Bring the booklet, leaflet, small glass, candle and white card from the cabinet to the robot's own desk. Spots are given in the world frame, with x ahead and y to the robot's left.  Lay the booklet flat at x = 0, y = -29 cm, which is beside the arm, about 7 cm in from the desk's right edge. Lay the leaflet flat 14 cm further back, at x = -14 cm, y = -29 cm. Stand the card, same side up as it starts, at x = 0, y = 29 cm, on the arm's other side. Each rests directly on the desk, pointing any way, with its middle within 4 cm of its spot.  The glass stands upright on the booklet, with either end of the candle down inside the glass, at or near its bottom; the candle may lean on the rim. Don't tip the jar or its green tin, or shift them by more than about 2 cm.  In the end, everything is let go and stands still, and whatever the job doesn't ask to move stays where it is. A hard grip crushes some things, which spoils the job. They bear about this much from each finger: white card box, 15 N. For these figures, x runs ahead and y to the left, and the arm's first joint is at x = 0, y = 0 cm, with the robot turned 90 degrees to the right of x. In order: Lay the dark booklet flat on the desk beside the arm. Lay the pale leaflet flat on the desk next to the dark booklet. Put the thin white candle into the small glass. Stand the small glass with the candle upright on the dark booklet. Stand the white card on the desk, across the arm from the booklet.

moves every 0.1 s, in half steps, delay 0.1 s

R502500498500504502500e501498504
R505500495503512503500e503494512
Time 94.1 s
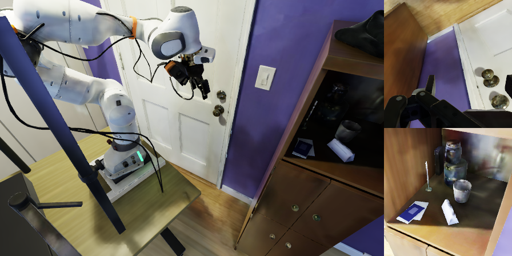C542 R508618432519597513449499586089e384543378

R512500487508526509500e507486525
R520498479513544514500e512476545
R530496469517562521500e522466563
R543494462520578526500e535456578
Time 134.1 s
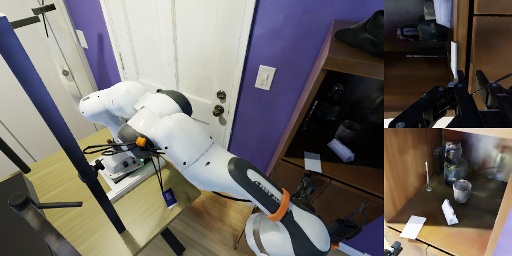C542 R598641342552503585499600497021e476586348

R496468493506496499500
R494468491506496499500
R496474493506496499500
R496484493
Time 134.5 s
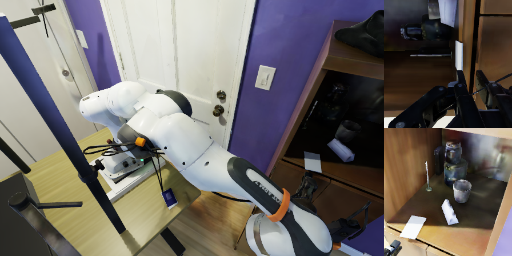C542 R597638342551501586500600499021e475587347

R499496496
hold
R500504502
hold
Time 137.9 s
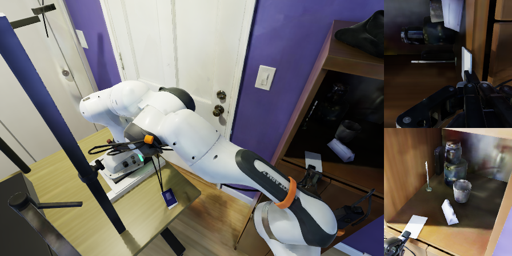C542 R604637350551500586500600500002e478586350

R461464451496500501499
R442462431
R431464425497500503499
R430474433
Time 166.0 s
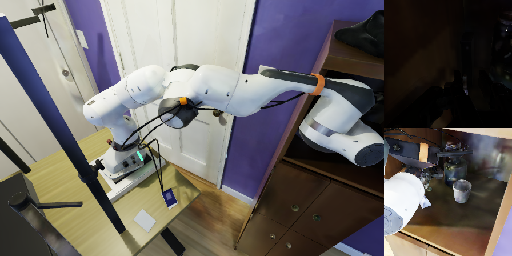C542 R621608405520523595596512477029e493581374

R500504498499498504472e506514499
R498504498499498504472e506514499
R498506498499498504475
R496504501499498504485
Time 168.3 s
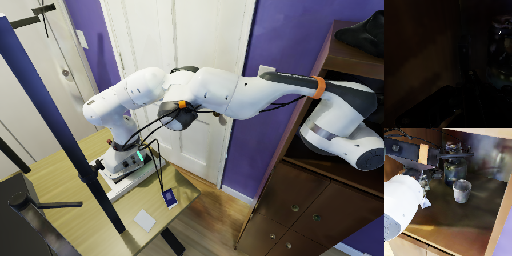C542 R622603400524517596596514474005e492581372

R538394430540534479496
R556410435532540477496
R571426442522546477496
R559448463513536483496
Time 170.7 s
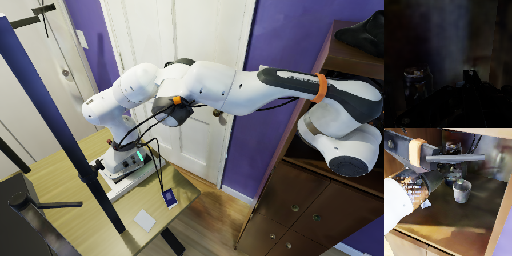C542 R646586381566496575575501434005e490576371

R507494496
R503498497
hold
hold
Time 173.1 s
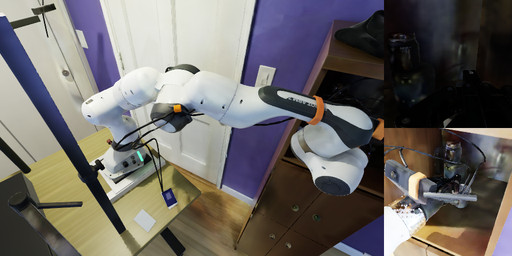C542 R645603373570500571571500430005e489579368

R451512500495490505496
R451510498495490505496
R452510496495492505496
R452508496495492505496
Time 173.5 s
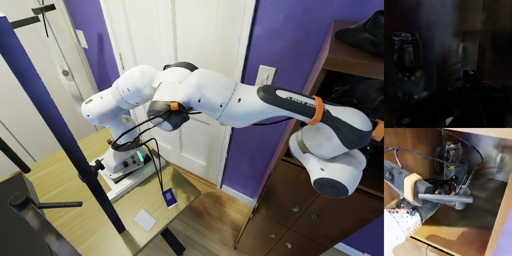C542 R643603372570500571571500430005e488577367

R455508499495492505496
R460506505497492505496
R463506508497492505496
R467506509497492505496
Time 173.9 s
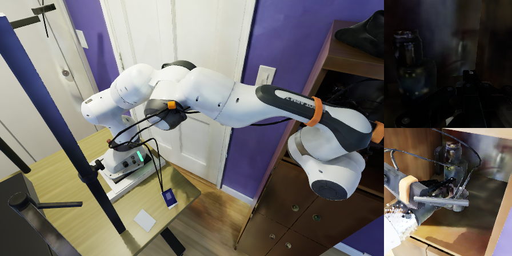C542 R641603370570501571571500430005e487575367

R467506509497492505496
R469506509497492505496
R471506508497492505496
R479508507497494505496
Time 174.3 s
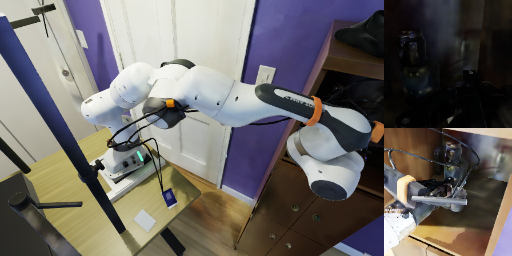C542 R638603370569502573573500431005e486574366

R487508505
R495508505
R501506504
R502502502
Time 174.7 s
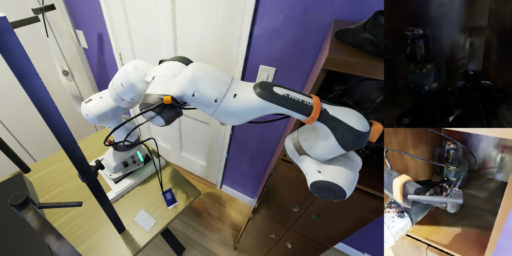C542 R636604371567504574574500433005e484572366

R504500501
R504498499
R506498499
R506498499
R506498499
R506498499
R506498499
R506498499
R506498499
R504498499
R504500499
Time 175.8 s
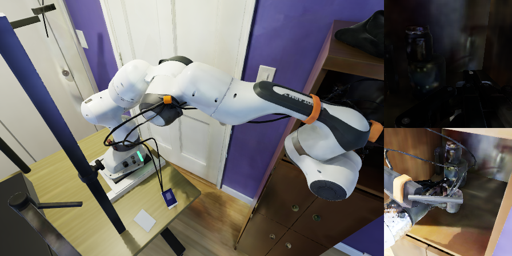C542 R636604371567504574574501433005e484572366

R504502501
R504502501
R504502499
R504502499
hold
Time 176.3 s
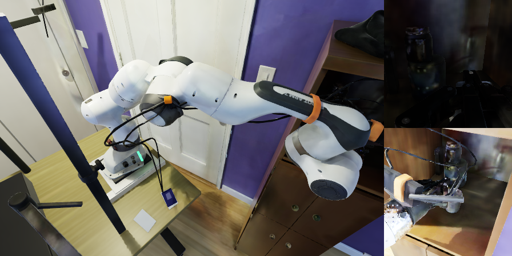C542 R637604371567504574574501433005e485572366

hold
hold
hold
hold
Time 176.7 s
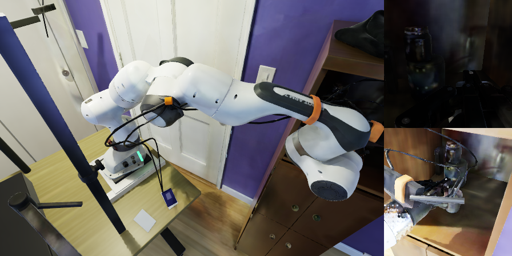C542 R637604371567504574574501433005e485573366

hold
R506510501
R515518503502500498496
R515518501
R512514499
R508506498500502498521
R503500497500502498521
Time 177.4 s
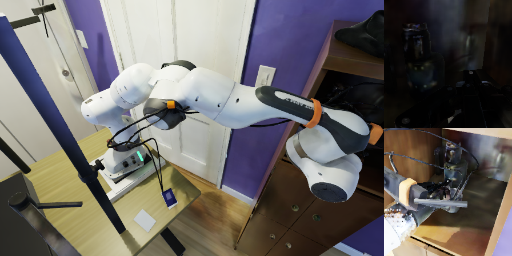C542 R639607372567503574574501433006e486575366

R503496497500502498519
R502498498500502498509
hold
hold
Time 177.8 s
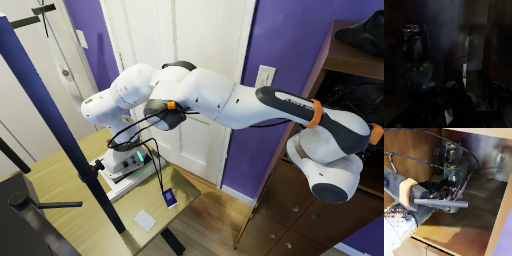C542 R639606371567503574574501433026e486575366

hold
hold
hold
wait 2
R492524491490502508540
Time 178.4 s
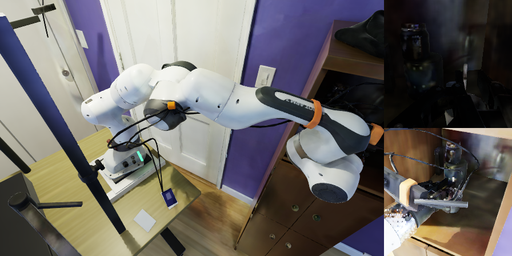C542 R639606371567503574574500433026e487576366

R484544485483502516540
R478556482478500521540
R477546489482500520540
R476538491482500520540
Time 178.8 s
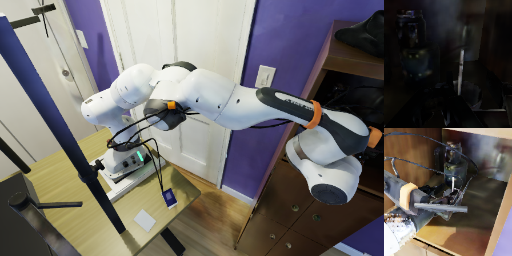C542 R638612369568509573573499432052e487576366

R476532493482500522532
R474530493484500522522
R474526493486500521513
R474524495488500519500
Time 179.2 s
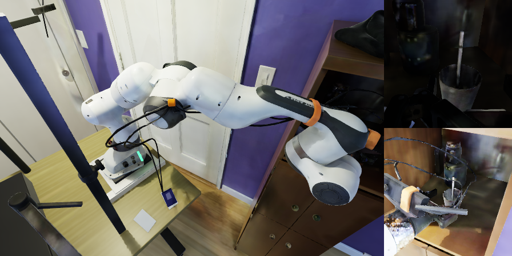C542 R637617367567519571573498432089e487575367

R474522495488500519500
R476522495488500519500
R476522495490502519500
R477518497491502516500
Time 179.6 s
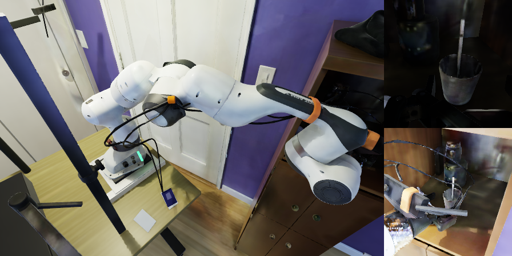C542 R636620366567524571573498432089e486574368

R478512501493500514500
R480508502495500513500
R482504502494500511500
R482504502496500511500
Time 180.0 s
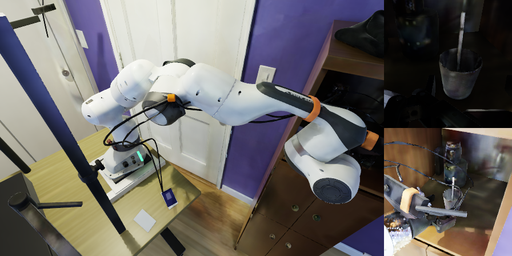C542 R636621365567527570573498431089e486573368

R482504502496500511500
R484502503498500509500
R488500503497500507500
R493500504
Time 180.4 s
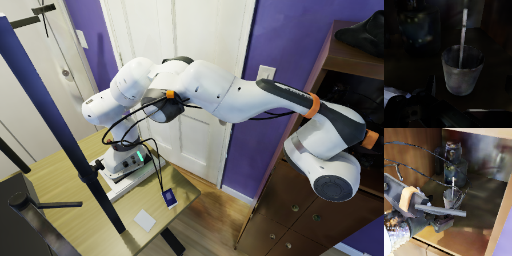C542 R634621365566530569573500431089e486571369

hold
hold
R502504500
R504502499
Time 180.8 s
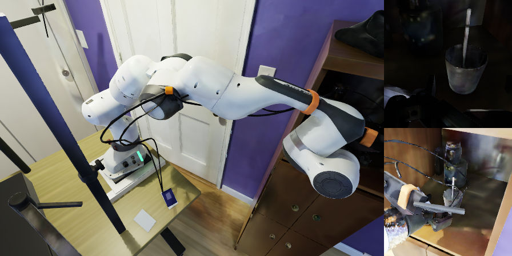C542 R633621366565532569573500431089e485570369

R504500499
R504498499
R504498499
R504498499
R504498499
R504498499
R504498499
R504498499
R504498499
R504498499
R504500499
R504500499
R504502499
R504502499
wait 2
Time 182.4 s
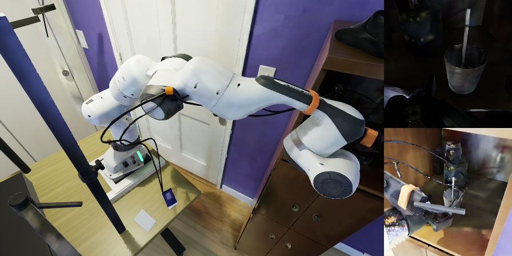C542 R633621366565531569573500431089e485570369

hold
hold
hold
hold
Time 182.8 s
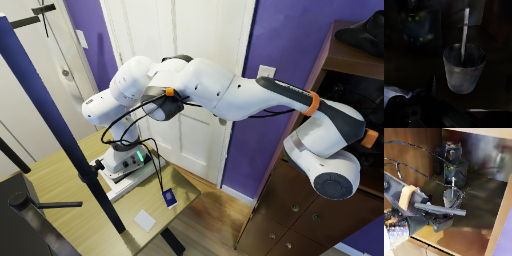C542 R634622366565531569573500431089e485571369

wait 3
R512504516502500500500
R527508531503500497500
R540514543505500497500
R551518548505502495500
R555518547507502494500
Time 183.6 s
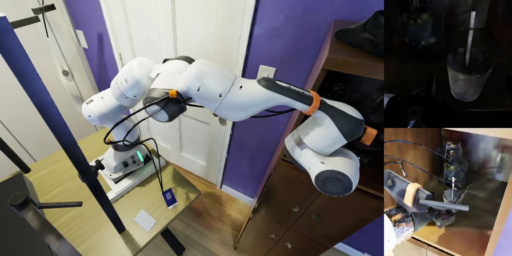C542 R637623371564530570574500432089e488573370

R557514545507504494500
R544506525507504494500
R531500510505504497500
R520494496505504497500
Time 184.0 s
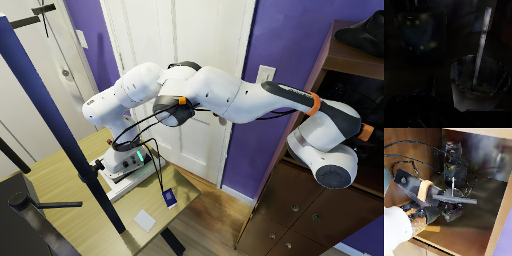C542 R642626378564528571574499433089e491578372

R512490491506506499500
R509490492504504499460
R507492494504504499460
R505494497504504501460
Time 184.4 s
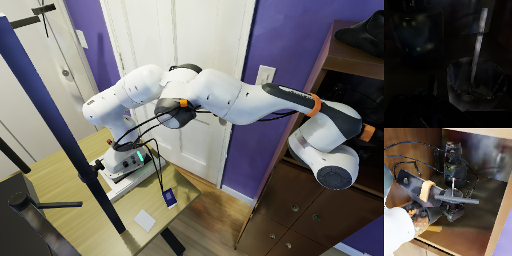C542 R644625377565527571574499433075e492580372

R503498497504504501460
R502500500502502502460
R500502500500502500460
R500502502500500500460
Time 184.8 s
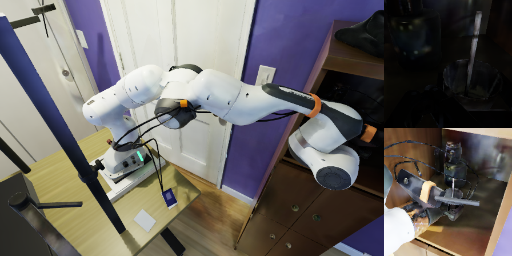C542 R644625377566526570573500431068e492580372

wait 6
R498484500
R498466498
R480464476
R461466451500498500490
R441470433500496502490
R424474422500492502490
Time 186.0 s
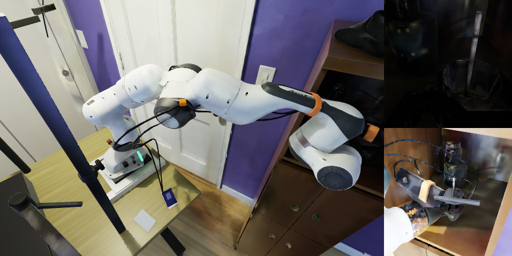C542 R643622372568526569572499430068e491579371

R414478422500490502490
R409482428500488502490
R408484432498488502490
R408486436496488501490
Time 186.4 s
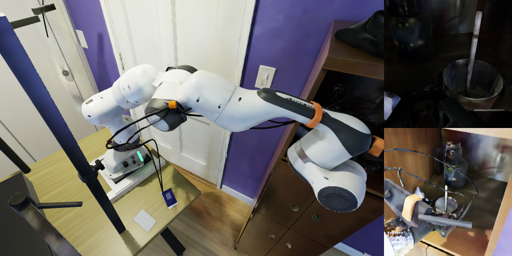C542 R635620358567524570572501431068e487577365

R409488438496488501490
R407490440496486501490
R407490440494486501490
R410490444494486501490
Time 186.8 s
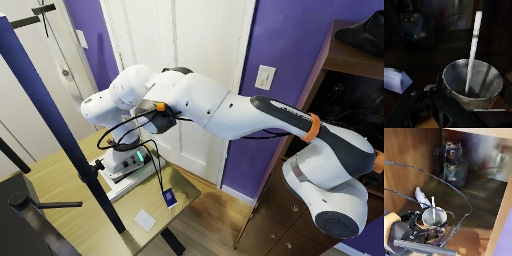C542 R626620347565524572574501433068e483576361

R426490463494488501490
R434490469494488501490
R442490478494488501490
R445490481494488501490
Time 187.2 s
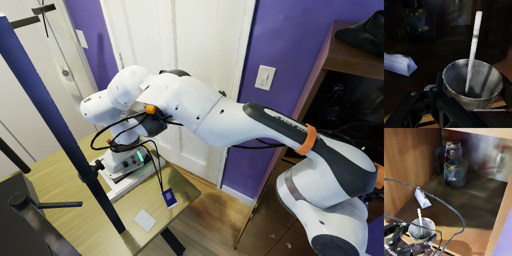C542 R619619340564524573575502434068e480576357

R449488480496488499490
R453488481496490499490
R456488485494490499490
R461490488494490499490
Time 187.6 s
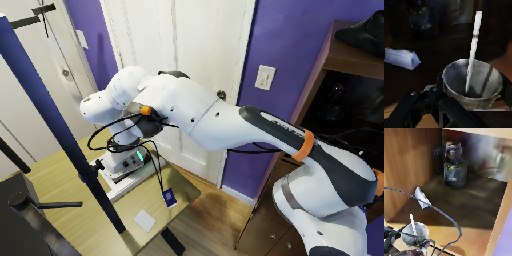C542 R616619336563524573575502434068e478576356

R461490490494490499490
R463488490494490499490
R463490490496490499490
R466490493496490499490
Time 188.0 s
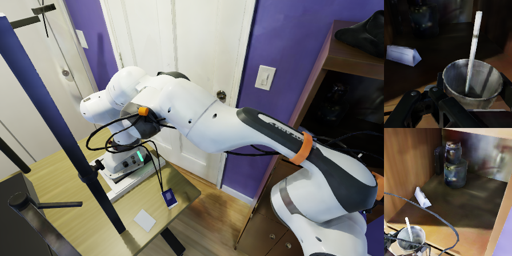C542 R614619334563524574576502435068e478576355

R469490498496490499490
R474492502496490499490
R476492503494490499490
R476492503494490499490
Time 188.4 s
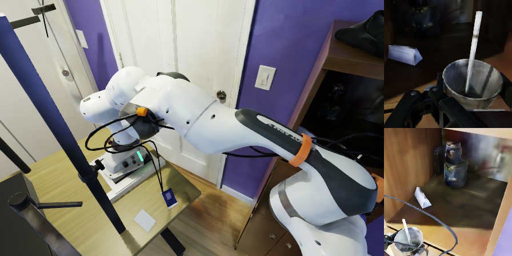C542 R613619333563524574576502435068e477576354

R476494503494490499490
R480494500496494499490
R485494499
R490496500
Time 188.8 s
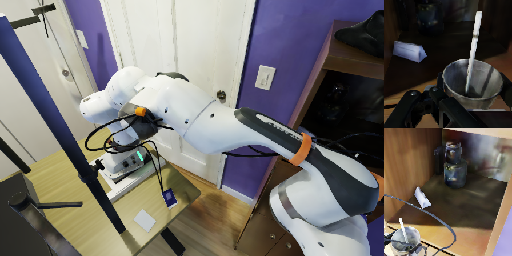C542 R610618333560526575578500438068e477576354

R495496503
R499498506
R499500506
R499500504
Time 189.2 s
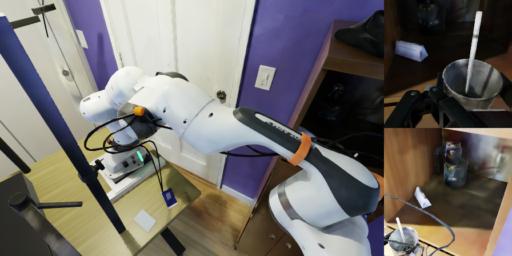C542 R610618333560526576579499438068e476575354

hold
hold
hold
hold
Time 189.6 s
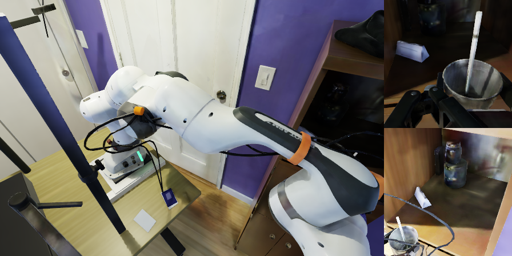C542 R609618333560526576579500438068e476575354

hold
hold
R504502499
R504502499
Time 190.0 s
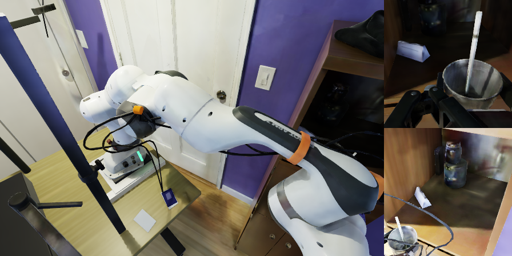C542 R609618333560526576579500438068e476574354

R504502499
R505500497
R503500497
hold
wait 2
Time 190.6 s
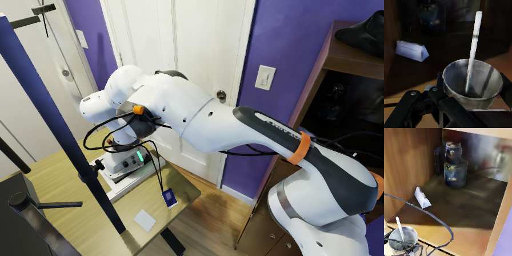C542 R609618333560526576578500438068e476574354

hold
R494510501498496502490e502504498
R473544506493490504490e497502497
R433596512483480508490e492498493
R384650521474466512490e483492489
R327692531470450515490e477486487
R354642527480458512490e479486490
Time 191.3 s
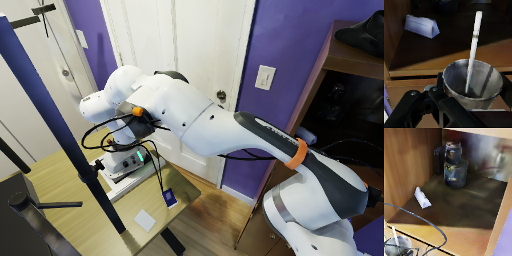C542 R598637335549538578585496448068e475574353

R317646533482450512490e476480491
R268652544483438514490e470472492
R308612537488448511490e475472497
R266614544494440511490e471470496
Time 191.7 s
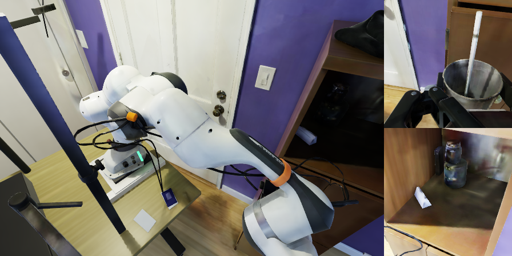C542 R570662339525549584596498472068e471573351

R221606552501430512490e469468497
R274574543502444510490e475470499
R247562548512440510490e471468498
R223542553520434508490e469468498
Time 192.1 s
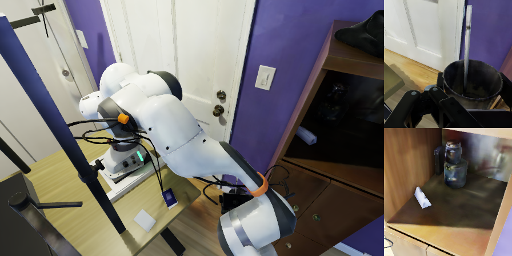C542 R536678346497549587600502502068e467571349

R284522540516448507490e478472503
R274508543524448507490e476472501
R275490540528448506490e476474503
R271480537532448507490e476474503
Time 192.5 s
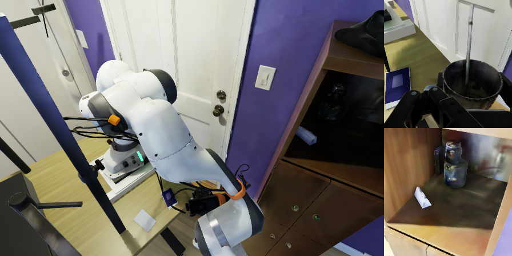C542 R500683352470539587595504531068e464568348

R302472532532456505490e478476503
R361470520523470503490e484482503
R422472507515482503490e491486506
R467474497507490503490
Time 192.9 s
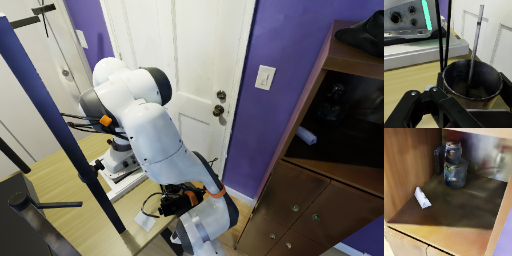C542 R476683358455527585588500547068e461566348

R488476490502494502490
R493480487
R495482487
R495484487500494502490
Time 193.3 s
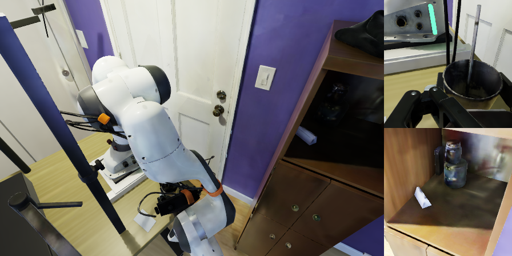C542 R475682358454527585588499548068e460565348

R496486489
R498492490
R502496491
R503500493
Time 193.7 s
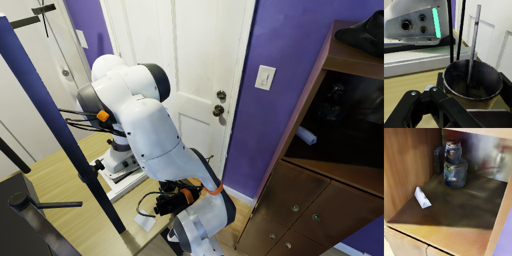C542 R474679357453526584587500549068e460564349

R503502495
R503504497
R502504498
R502504500
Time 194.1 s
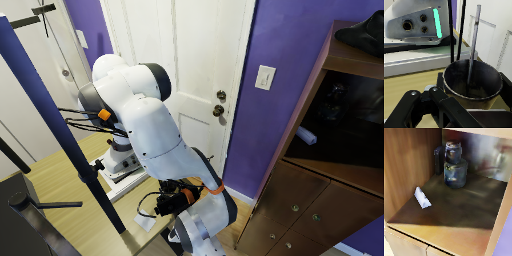C542 R474679357452527584587500550068e461564349

R500504500
R500504500
R500504500
R500504500
hold
R499524504
R496544509
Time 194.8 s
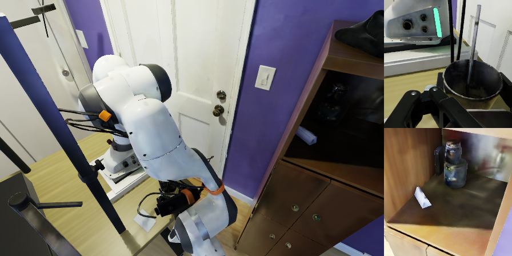C542 R474680357452526584587500550068e461565349

R494554511
R496562509
R499558504
R502550500
